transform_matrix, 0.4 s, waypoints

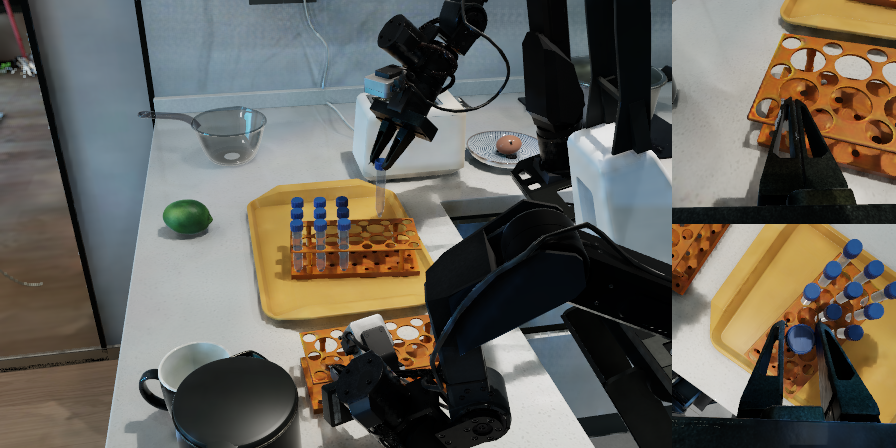R 327 -195 208, 52 40 -76, 62 -78 1, 20. L 429 119 67, 38 -88 -29, -92 -39 -4, 0. Camera 491 745 658, -8 -85 -51, -100 10 0
right matrix: 0.590 0.621 0.516 0.327 0.473 -0.784 0.403 -0.195 0.654 0.006 -0.756 0.208; gripper: 0.020
left matrix: 0.078 -0.922 0.380 0.429 -0.286 -0.386 -0.877 0.119 0.955 -0.040 -0.293 0.067; gripper: 0.000

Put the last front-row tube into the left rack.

right matrix: 0.519 0.716 0.468 0.279 0.535 -0.698 0.476 -0.029 0.667 0.004 -0.745 0.214; gripper: 0.010
left matrix: 0.134 -0.917 0.375 0.423 -0.299 -0.398 -0.867 0.122 0.945 0.004 -0.327 0.052
